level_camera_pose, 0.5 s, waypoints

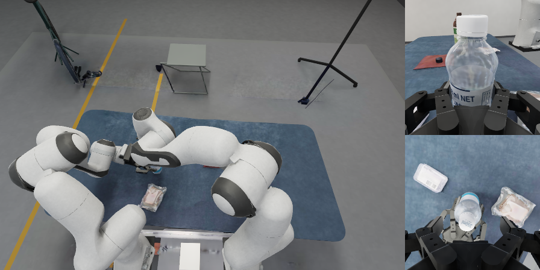R -212 944 511, -3 100 2, 17 2 -99, 85. L -224 1066 519, 96 24 -16, -18 3 -98, 51. Camera 1162, 2 83 56, 100 -3 0
R447736378497600502517502401085 L444767380596524484482503402051

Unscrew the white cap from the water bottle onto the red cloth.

R442748381500600500515500401085 L443773381595525481480500402030
